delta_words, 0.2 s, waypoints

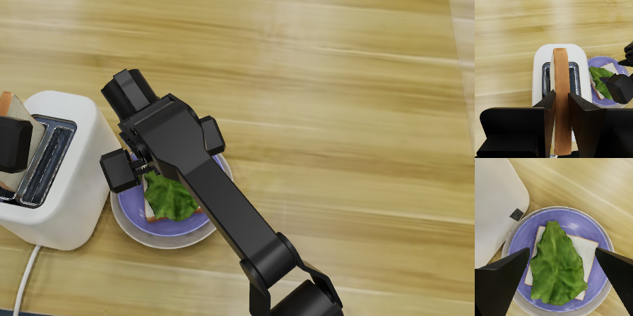R -125 634 313, -17 93 34, 91 1 42, 86. L -325 479 277, 14 85 50, 97 -2 -24, 12. Camera 728, 0 89 45, 100 0 0

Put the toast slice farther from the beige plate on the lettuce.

R right 46 up 23 away 13 tipaway 1 cw 5 tipleft 1 open 1 L right 7 up 34 near 2 tipaway 1 close 1
